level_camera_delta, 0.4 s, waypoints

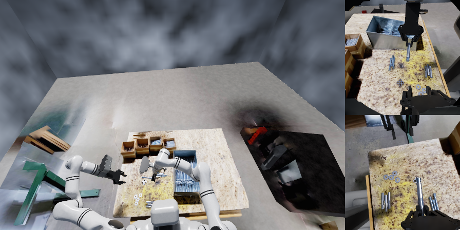R -131 1024 383, -25 97 2, 10 1 100, 14. L -320 999 363, 62 78 4, 7 0 -100, 39. Camera 1224, 0 72 69, 100 0 0

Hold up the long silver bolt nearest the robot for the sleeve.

R655501540501540500486 L499498500500500500501
